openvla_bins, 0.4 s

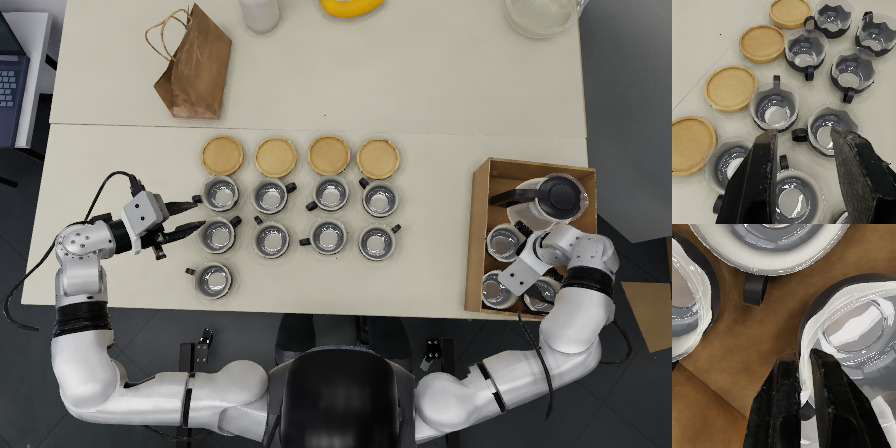R 361 59 825, 4 17 98, -73 -66 14, 4. L -233 -14 701, 74 -28 61, 47 87 -17, 26. Camera 896, -1 -18 -98

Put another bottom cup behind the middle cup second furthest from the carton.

130 124 82 134 130 128 0 128 128 128 128 128 128 83
